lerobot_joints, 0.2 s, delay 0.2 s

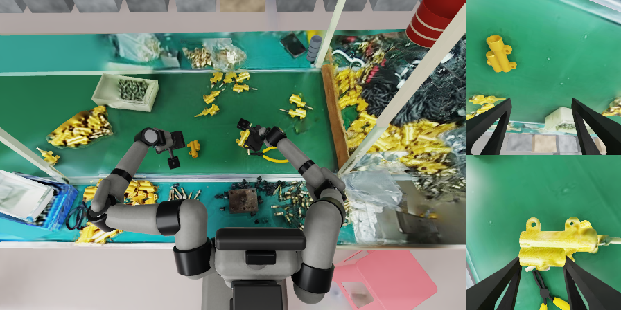R joints -33 20 -40 -89 3 52 -44, 538 2 70, 21 48 -85, 90 -43 -2, 48. L joints -32 68 -31 -105 -63 -44 -52, 484 330 137, 36 12 -93, -30 95 0, 72. Camera -114 44 1196, 46 2 -89, 2 -100 -1
{"right_j1.pos": -32.5, "right_j2.pos": 19.5, "right_j3.pos": -39.7, "right_j4.pos": -89.1, "right_j5.pos": 2.8, "right_j6.pos": 51.9, "right_j7.pos": -43.7, "right_grip.pos": 54, "left_j1.pos": -32.2, "left_j2.pos": 68.2, "left_j3.pos": -30.6, "left_j4.pos": -105.4, "left_j5.pos": -63.2, "left_j6.pos": -44.2, "left_j7.pos": -51.9, "left_grip.pos": 80}

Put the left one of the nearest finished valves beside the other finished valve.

{"right_j1.pos": -38.2, "right_j2.pos": 15.5, "right_j3.pos": -45.8, "right_j4.pos": -80.7, "right_j5.pos": -3.7, "right_j6.pos": 38.8, "right_j7.pos": -55.9, "right_grip.pos": 6, "left_j1.pos": -32.2, "left_j2.pos": 68.2, "left_j3.pos": -30.6, "left_j4.pos": -105.4, "left_j5.pos": -63.2, "left_j6.pos": -44.2, "left_j7.pos": -51.9, "left_grip.pos": 81}
